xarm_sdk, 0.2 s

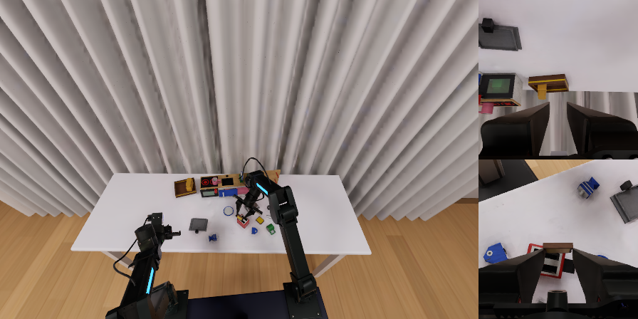R 353 -38 79, -39 47 -79, 56 81 20, 33. L 285 312 154, 77 2 -64, -2 100 1, 18. Camera -112 -5 1016, 68 -4 -73, -6 -100 0
right.set_servo_cartesian([352.6, -37.7, 79.4, 166.0, -35.3, 153.6])
right.set_gripper_position(329)
left.set_servo_cartesian([285.1, 312.2, 154.3, 179.4, 50.3, -179.3])
left.set_gripper_position(179)

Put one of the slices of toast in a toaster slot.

right.set_servo_cartesian([350.2, -49.1, 72.3, 177.0, -38.4, 139.3])
right.set_gripper_position(198)
left.set_servo_cartesian([285.1, 312.4, 154.3, 179.4, 50.3, -179.3])
left.set_gripper_position(174)
